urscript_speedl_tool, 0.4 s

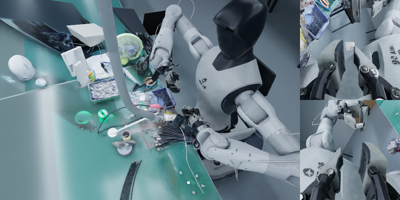R 145 834 664, 35 0 -94, -42 90 -15, 24. L 182 853 562, -34 20 92, 38 -86 33, 12. Camera 1121, 0 81 58, 100 0 0

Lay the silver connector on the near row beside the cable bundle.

speedl(in_tool([0.003, 0.005, -0.068, 0.00, 0.00, 0.00]), a=5) # right
rq_move(205) # right
speedl(in_tool([-0.039, -0.149, -0.190, 0.82, -0.30, 0.14]), a=5) # left
rq_move(255) # left
